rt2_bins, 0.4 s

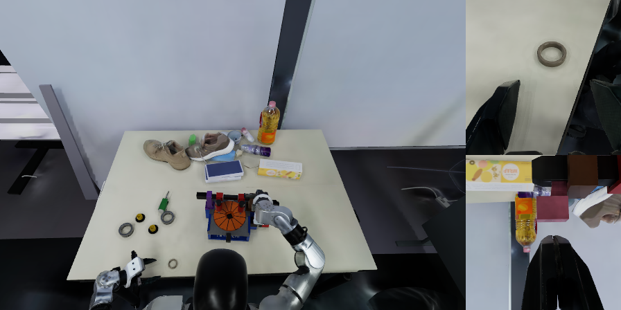R 412 -107 222, 82 2 -57, -2 100 0, 0. L 157 255 37, 45 -74 -49, -86 -51 -1, 58. Camera -84 -17 987, 66 2 -75, 7 -100 3

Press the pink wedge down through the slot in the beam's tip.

0 128 127 122 128 128 128 255 128 128 128 128 128 128 83
